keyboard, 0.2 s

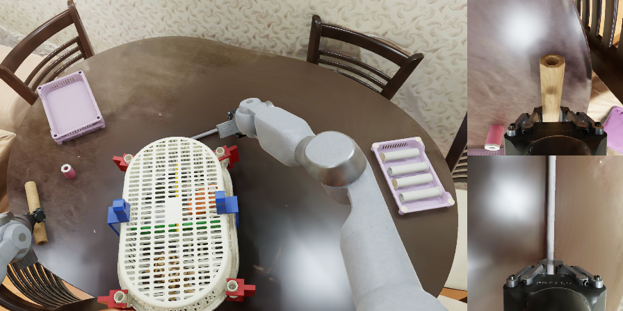R -10 1011 752, -22 81 54, -34 -58 74, 12. L -589 1015 432, -27 77 57, -90 0 -43, 28. Camera 1026, 0 85 53, 100 0 0

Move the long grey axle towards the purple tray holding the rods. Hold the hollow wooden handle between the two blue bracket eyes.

R> r1 w1 x12 L> x28
